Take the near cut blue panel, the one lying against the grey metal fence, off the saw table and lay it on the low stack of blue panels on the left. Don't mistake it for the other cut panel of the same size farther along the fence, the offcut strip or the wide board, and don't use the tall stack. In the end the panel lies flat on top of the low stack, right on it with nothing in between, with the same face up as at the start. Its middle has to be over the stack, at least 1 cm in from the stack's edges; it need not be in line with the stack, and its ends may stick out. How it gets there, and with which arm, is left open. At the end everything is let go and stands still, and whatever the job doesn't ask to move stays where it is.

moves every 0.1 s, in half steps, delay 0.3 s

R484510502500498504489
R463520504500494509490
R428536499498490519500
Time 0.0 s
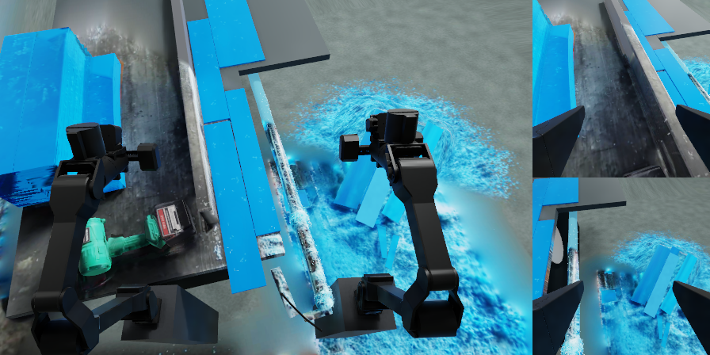C561 R562669368497563577600499504087 L411665361498561579600500502087

R403546496499488526500
R381562482494484532500
R374568473494482534500
R374572458489482535500
R377572446487482534500
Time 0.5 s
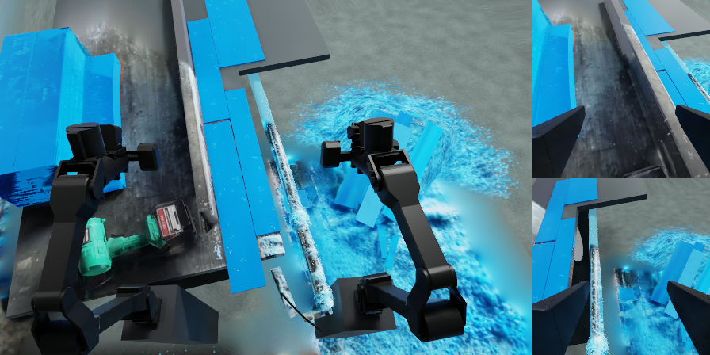C561 R547677367483563576599513511076 L411665361498561579600500502086

R386570432485482533500
R391572421484482532500
R403568409480482530500
R410570401478482530500
R425570392475480526500
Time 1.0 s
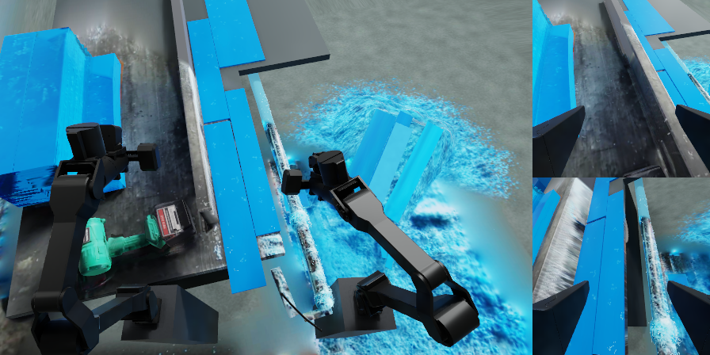C561 R516695354455561565588542522076 L411665361498561579600500502086

R435568386473480525500
R450564381472482525500
R460564377471482522500
R477558385470482518500
R486552389472482514500
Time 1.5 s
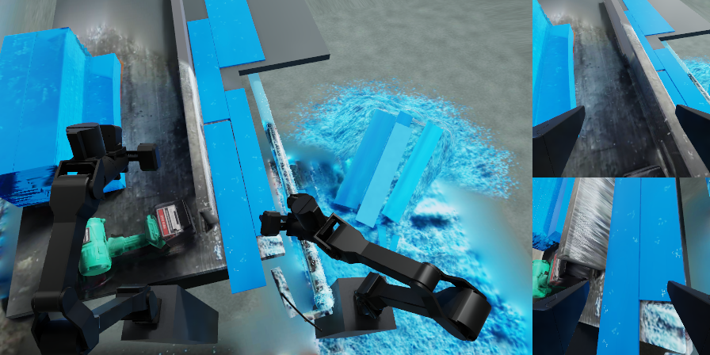C561 R497713327432559543572565523076 L411665361498561579600500502086

R497544407474486510500
R503536420479488508500
R506524448484492506500
R504516467489494504500
R502506486
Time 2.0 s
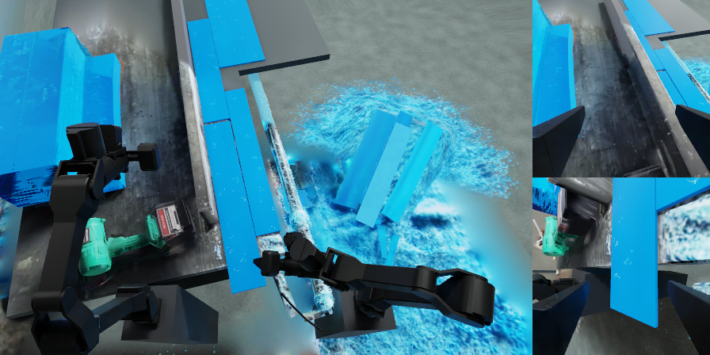C561 R493726301420557520560578515076 L411665361498561579600500502086

R501502494
hold
hold
R480514500502498501484
R462530501502498501484
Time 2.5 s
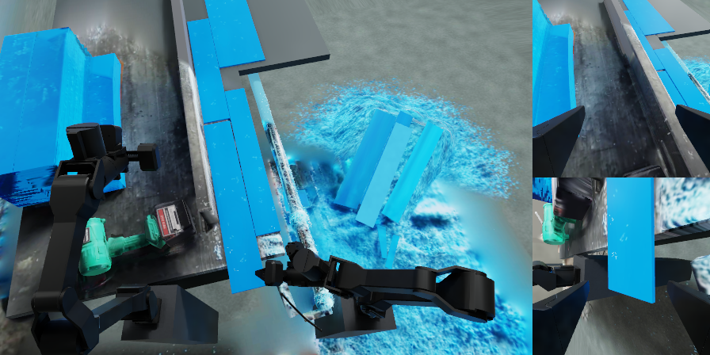C561 R494728295418556513558581512076 L411665361498561579600500502086

R451540502500498500494
R449546506500498500507
R456538507
R464526506
R485512504500500500485
R503504503500500500485
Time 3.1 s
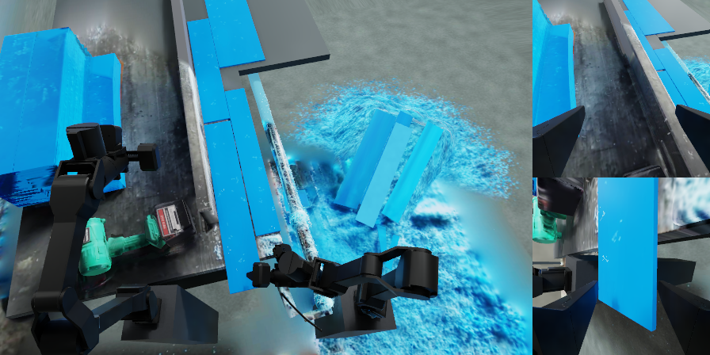C561 R485737295418556512558581513058 L411665361498561579600500502086

R510498502500500500475
R508492501500500500489
R504482500500500500475
R503474499500500500486
R496466498500500500477
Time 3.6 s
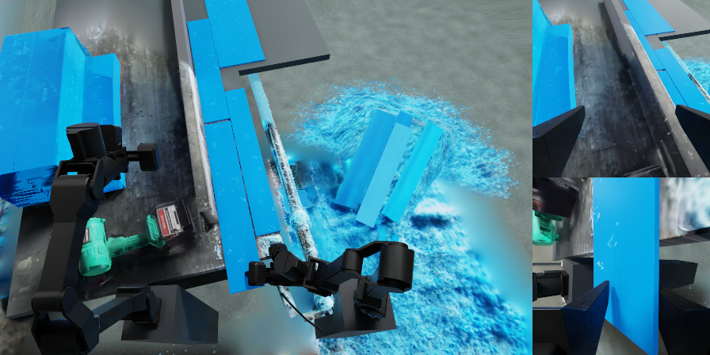C561 R483739297418556513558581513031 L411665361498561579600500502086

R493462497501500498483
R489462495499500497487 L511506505497498497460
R487464494499500497491 L521512512493498495460
R493462497503500477493 L540524518487496490460
R497454501506498461494 L556532522482494486481
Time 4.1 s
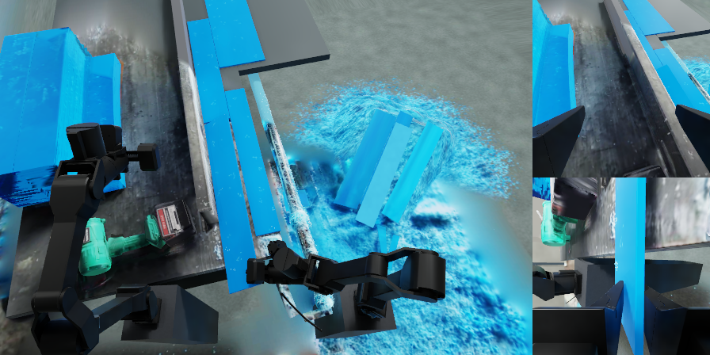C561 R482731296418556513557581513008 L411666361499561579600500502079

R504446506506498452495 L572540525480492485500
R508444508504500451495 L575542524480490487500
R505438509505500454495 L580544518482488492500
R508442512504498451495 L580544511482488492500
R508444512504496451495 L583544506483490495500
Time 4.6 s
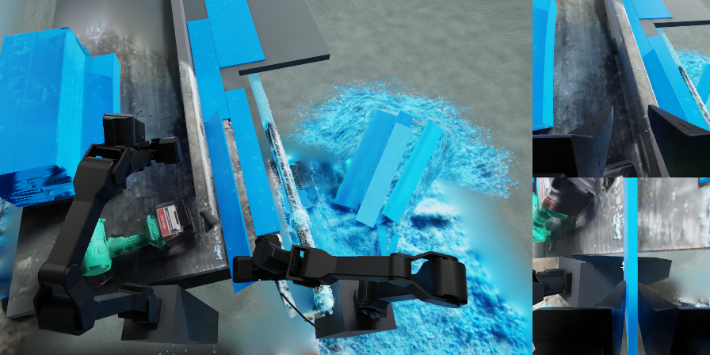C561 R481720296436576513577562516005 L424673366501571570599491507032

R506446511503496453495 L582542503484490497500
R500456509505496454495 L587544497487488501500
R497464507507494455495 L586544494488488501500
R491476505506496461495 L579540489490490502500
R488484501506496468495 L574538487493492501500
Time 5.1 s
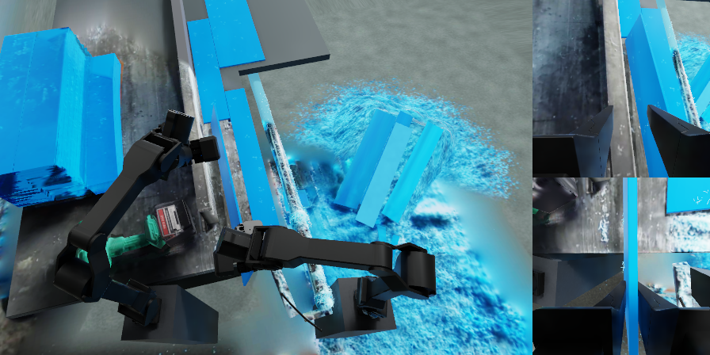C561 R482707299472595515595525520005 L445685368498581558598489518032

R489492500505496478495 L553528489497494503500
R492496499504498486495 L537518490499496502500
R496500500502500495495 L515506496
L504500500
hold
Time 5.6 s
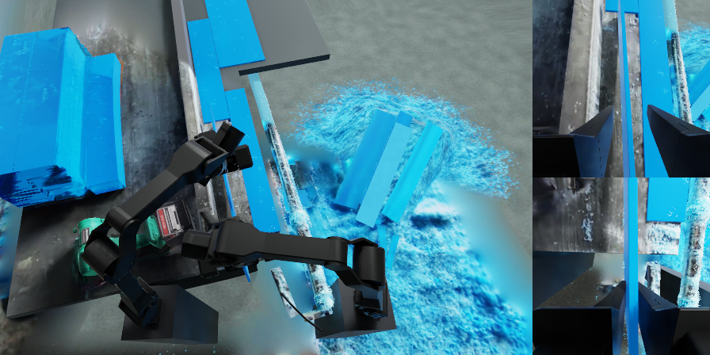C561 R480702300499598519597496525005 L463694365493585553596492525032

hold
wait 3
L498516499496498498500
L496528500495496498500
L495546498494496499500
L497556497
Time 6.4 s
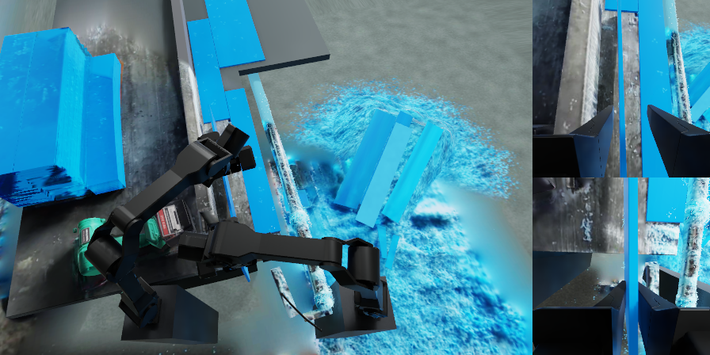C561 R480702299501598519597494525005 L464694364492585553596493526032

L498550499
L498544499
L500524500500498500486
L501518498500498500486
L500508500500500500479
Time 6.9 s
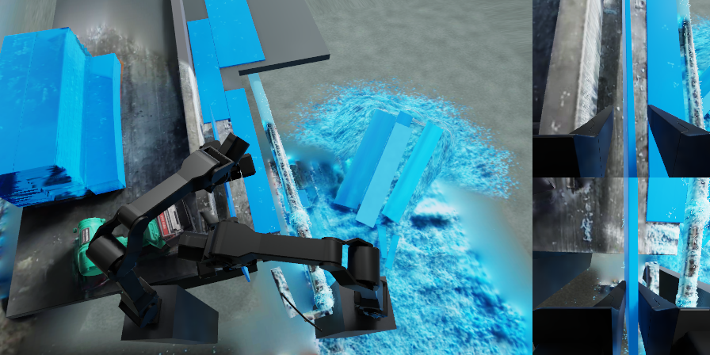C561 R480702299501598519597494525005 L463705364491586550596493528032

L498506499500500500486
L498502499500500500494
L500502500500500500495
R501498498498500499540 L498496499500500500495
R500496500500500500540 L500488500500500500495
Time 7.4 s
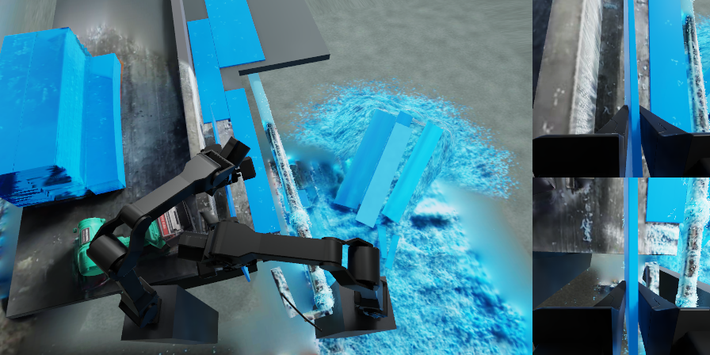C561 R480702300501598519597494525005 L463709364491586550596494528005

R500488496500500500538 L502484501
R502482495500500500516 L502482501
R506458487501498503500 L501478503
R511444481499500506500 L503472503503502499495
R535440485501502513500 L503452508507506499495
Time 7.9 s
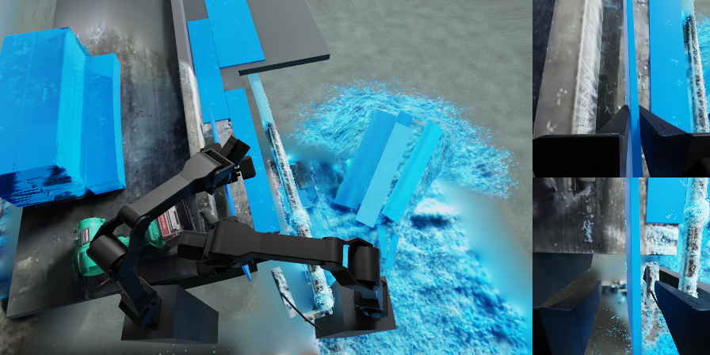C561 R479701299500598520597495525051 L463707364491586549596494528005

R557450495500502520500 L503438512509510500495
R585468505501502527500 L492426518511510500495
R600480511501502533500 L483426523512510503495
R610492518502504536500 L460430531512508507495
R607496519502502536500 L446434537511506509493
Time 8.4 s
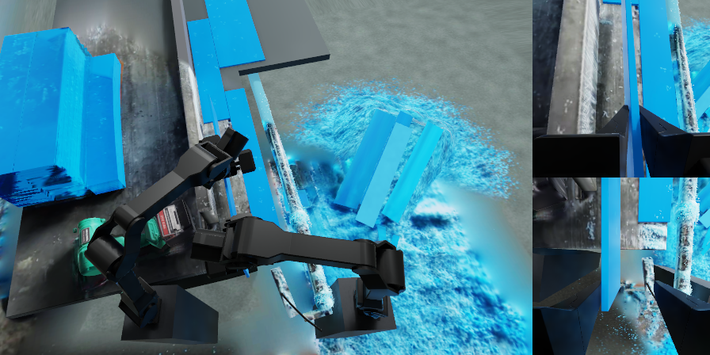C561 R486689297492598521597503524050 L464699365493585552597493525005

R585504516500502529500 L423446545507504514491
R558504513501502522500 L404454549507502518491
R526504505501500512500 L391466554504502519495
R509502500 L376474557503500523494
L362484559501502527495
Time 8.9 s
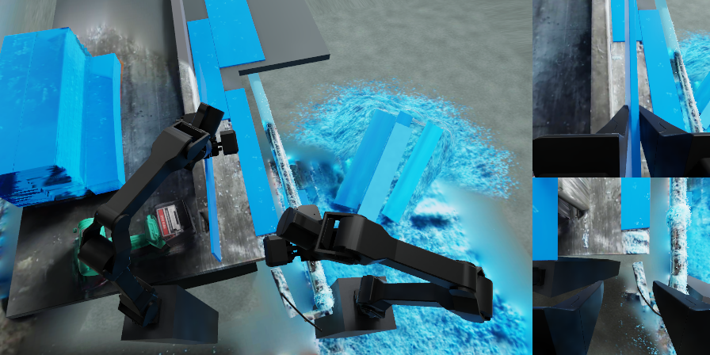C561 R512685301463590523592533521048 L451683375490580559599499517005

L358490560500502530495
L348502562498500530495
L345508563497500531495
L347514564497498531495
L349516564497496531495
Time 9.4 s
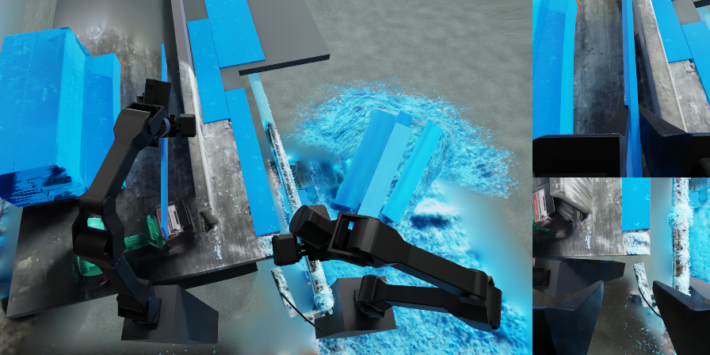C561 R514686302460588523591536521048 L418680389474576559597520516005

L357520561497494527495
L362524559498494525495
L378528553499494522495
L386534550498494519495
L405536541500494515495
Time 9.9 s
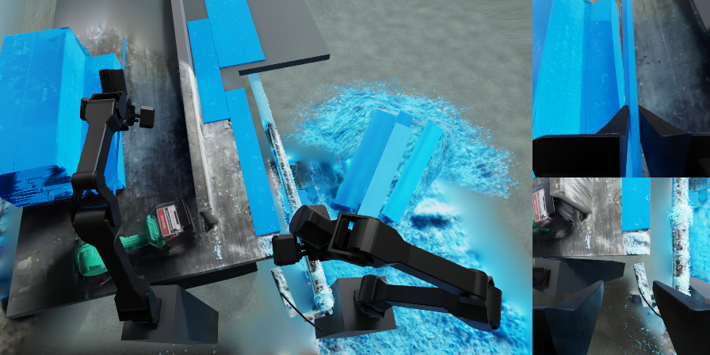C561 R514686302460589523591536521048 L380686405455570555588544517005

L416538533500494511495
L435534524500496509495
L451534518
L467520511
L481510509
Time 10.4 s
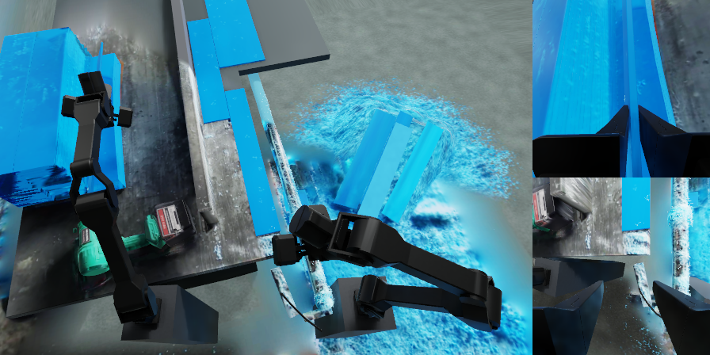C561 R514686302460588523591536521048 L356698416444565551581555519005

L491498505
L497490503
L502490501
L500492500
L500494500
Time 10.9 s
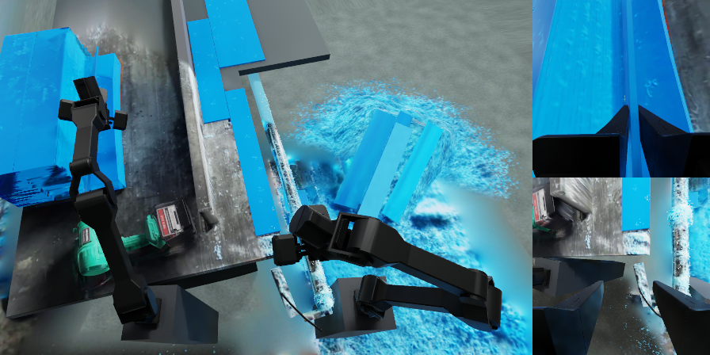C561 R514686302460589523591536521048 L349703418443565551581556519005

L499490502
L500494500
L500494500
hold
hold
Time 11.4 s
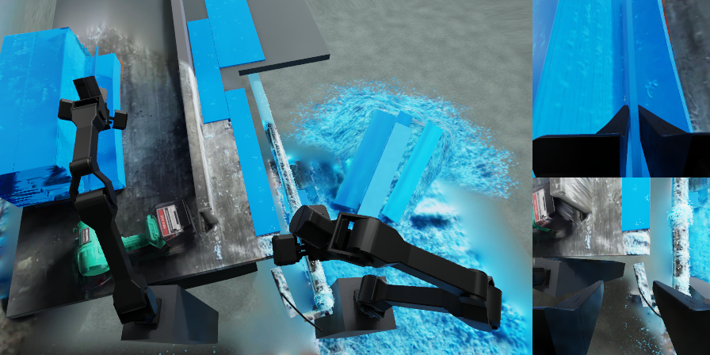C561 R514686302460589523591536521048 L350703418443564551581556519005

hold
L502508501499500502495
L502514501
L505520502
L506518501501500503495
L502514501
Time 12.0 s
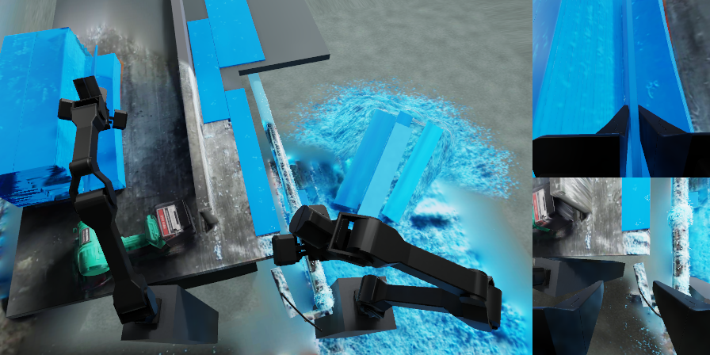C561 R514686302460589523591536521048 L350703418442564551580557520005

L500512500
L505512502502504501514
L513514506503506503513
L523524508508512512526
L527534508512516518511
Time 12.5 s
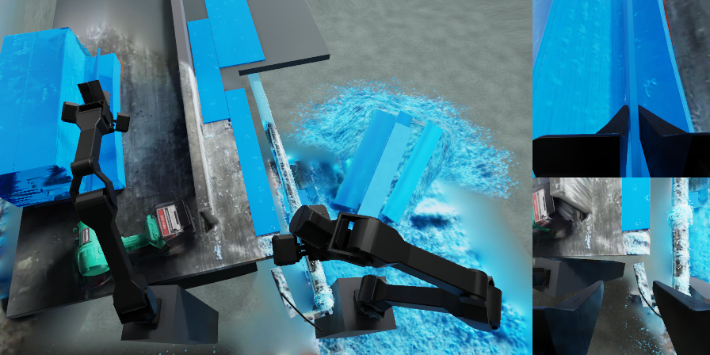C561 R514686302460589523591536521048 L350706418441562552579558520005

L532534507513516519517
L532530506512514516508
L528522506510510511512
L526518505507508510505
L524522504502508505506
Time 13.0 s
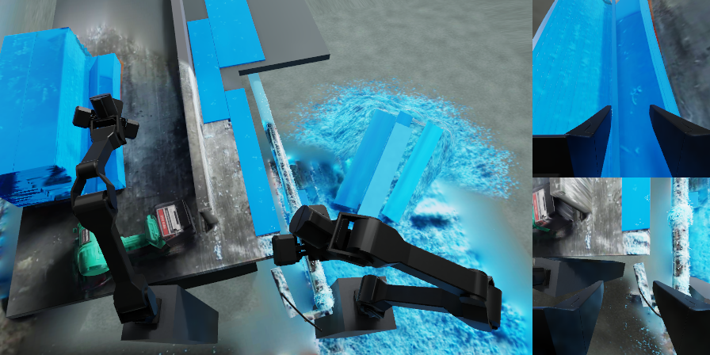C561 R514686302460589523591536521048 L356710420441548564573566518039

L526518505500508504500
L533516504500508500500
L540512504503508499500
L557486495504506491500
L572464486505504485500
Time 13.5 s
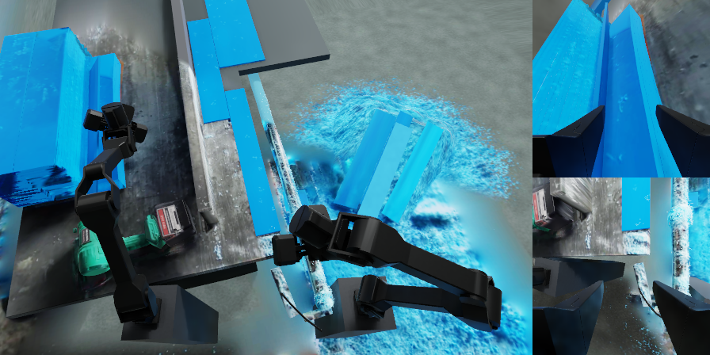C561 R514686302460589523591536521048 L362713421442540571570569518048

L572440475505502478500
L564434465503500477500
L547442468502498481500
L535458476501500487500
L516486488499500493500
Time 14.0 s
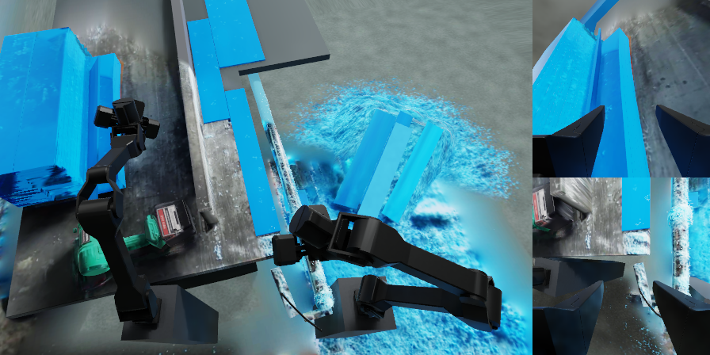C561 R514686302460589523591536521048 L376705419448541575576563518048

L506500496
L501510498
L503510499
L500512500
L502510501
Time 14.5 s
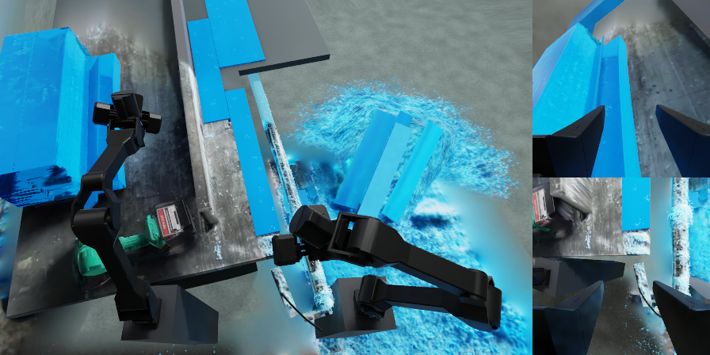C561 R514686302460589523591536521048 L382694415452545575581555520048

L500506500
hold
hold
hold
hold
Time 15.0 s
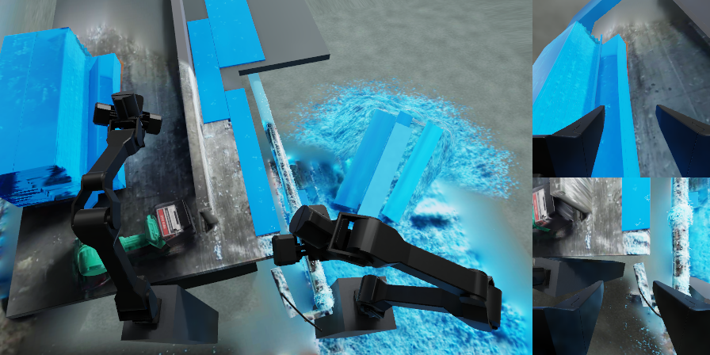C561 R514686302460589523591536521048 L382695414452546575582554519048

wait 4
L485504500498498504487
L468508499495498507487
L441514496491496511495
L430516495490494513505
L426518494490494513500
L427518492490494513500
L444514493491496509500
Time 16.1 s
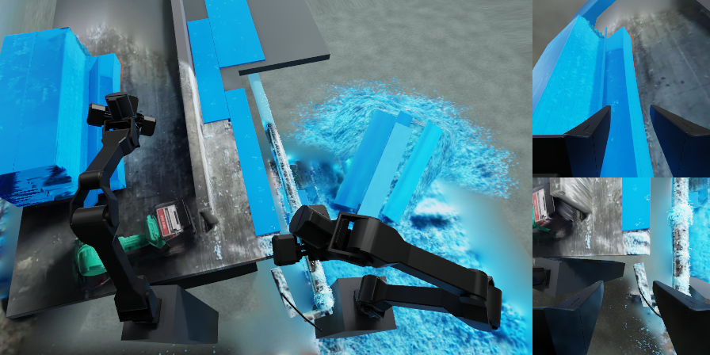C561 R514686302460589523591536521048 L374697414448546572578559519037

L460508496495496507500
L481504498
L494500499
hold
hold
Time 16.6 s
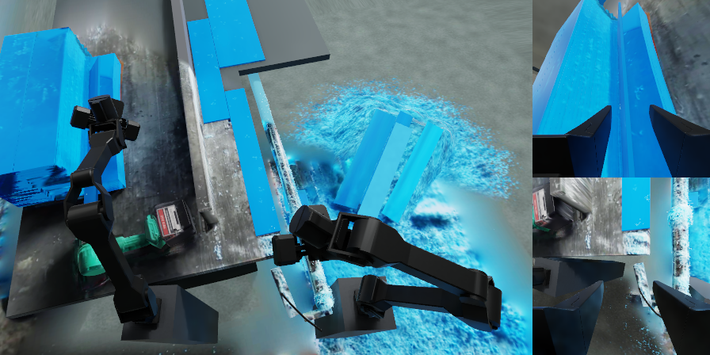C561 R514686302460589523591536521048 L360701413442546567573566518036

L488514497
L476526494
L468534493
L469534497
L475532498497500501492
L479528497497500501492
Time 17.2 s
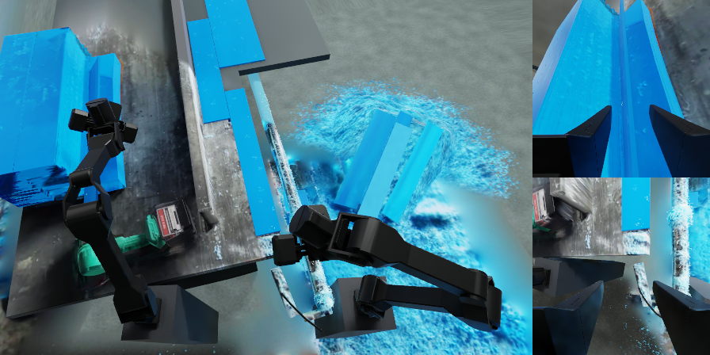C561 R514686302460589523591536521048 L357704412441546566572567518036

L494520499501500498493
L504514502502500496500
L512514503501500494500
L514512502
L515510505503500493500
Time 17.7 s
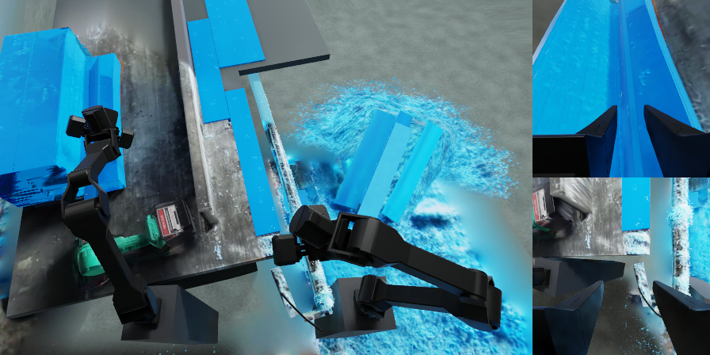C561 R514686302460589523591536521048 L352710411441546566572567518022

L516516503502500490500
L514518502501500487505
L518520504502502486505
L520518504504502482518
L522516505507500479514
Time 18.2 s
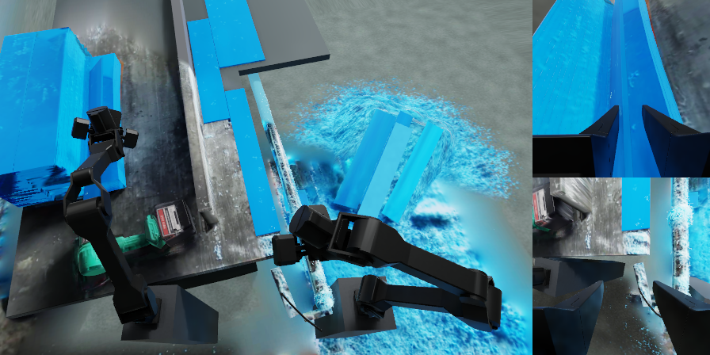C561 R514686302460589523591536521048 L356713412444549567576562519022

L520520504505500483512
L517522505504500486500
L512522503501500494505
L506520501
L504514500
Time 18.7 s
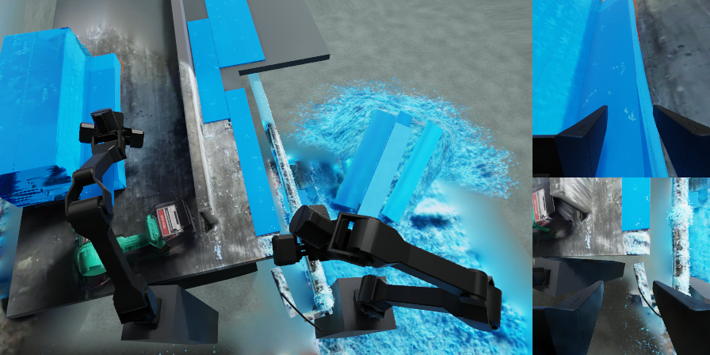C561 R514686302460589523591536521048 L361718413452554569585549521044

L502508501
L504488500
L507474499
L525446498
L540428494504502502500
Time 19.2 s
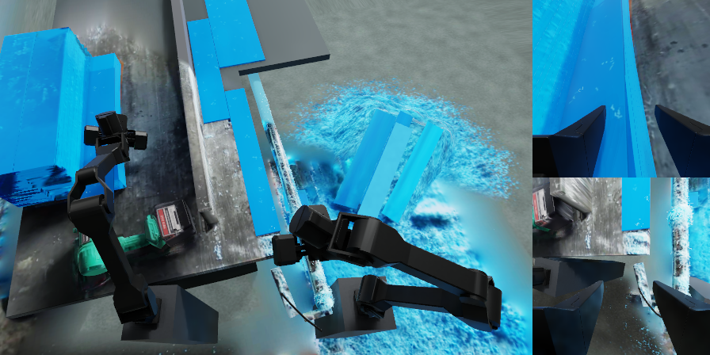C561 R514686302460589523591536521048 L363721413453555569586547521046

L555418489506502501500
L561414485506502501500
L548430486
L535446489504502502500
L515472496
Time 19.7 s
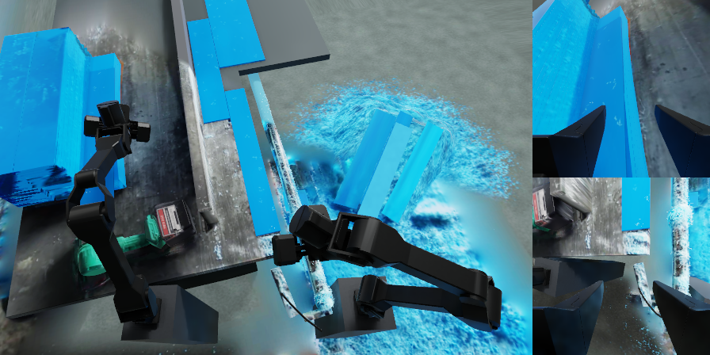C561 R514686302460589523591536521048 L371705412454553571586547521046

L505492498
hold
hold
hold
hold
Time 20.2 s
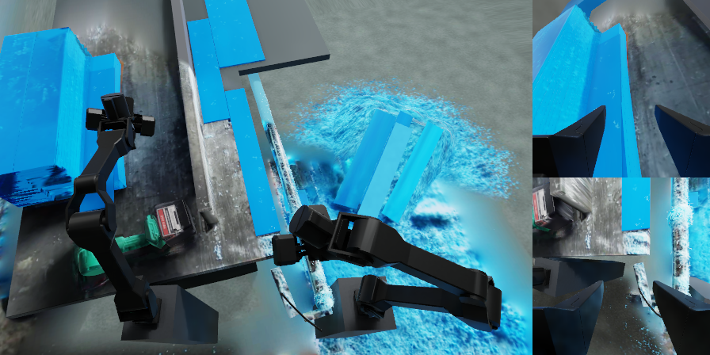C561 R514686302460589523591536521048 L378696411454551573586547521046

hold
hold
hold
hold
hold
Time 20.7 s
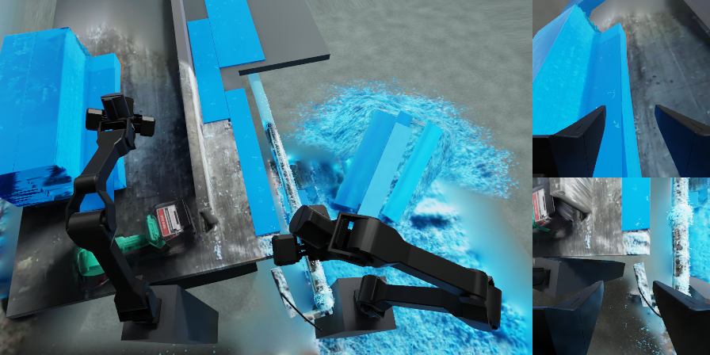C561 R514686302460589523591536521048 L378696411454551573586547521046

hold
hold
hold
hold
hold
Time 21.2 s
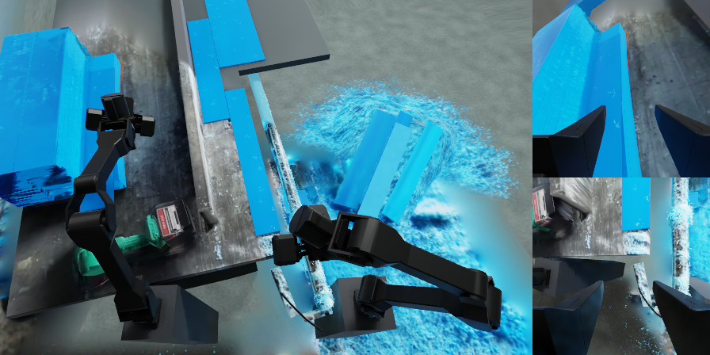C561 R514686302460589523591536521048 L378696411454551573586547521046

hold
hold
hold
hold
hold
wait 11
done
